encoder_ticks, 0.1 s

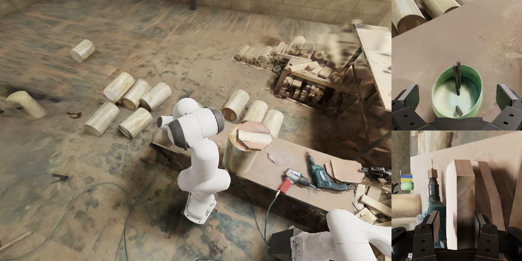R joints -66 74 42 -61 11 84 -85, 566 -578 81, 2 92 -40, 7 -40 -91, 38. L joints 25 4 22 -146 -69 129 93, 394 556 137, 57 -42 -70, -59 -81 1, 85. Camera -280 228 1181, 52 24 -82, 41 -91 -1
1302,2887,2529,1353,2173,3003,1076,38,2333,2090,2299,388,1265,3520,3111,85

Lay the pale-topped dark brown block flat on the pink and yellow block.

1302,2896,2538,1365,2188,2994,1080,0,2333,2090,2299,388,1265,3520,3111,85
